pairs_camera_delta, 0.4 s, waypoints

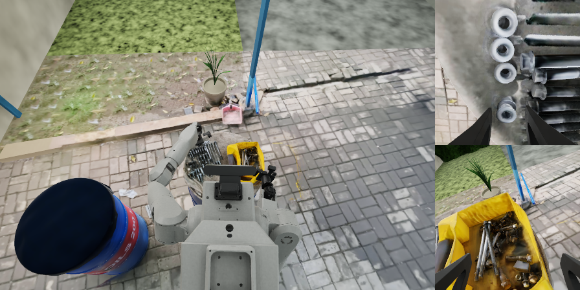R 298 150 1425, 2 -62 78, 95 26 18, 89. L -145 -9 1669, 1 51 86, 33 81 -48, 33. Camera 1460, 1 -50 -86

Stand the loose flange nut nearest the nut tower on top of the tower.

L: position x=+10 y=-14 z=-12 rotation rx=+0.3 ry=+0.1 rz=+0.7 grip=-7
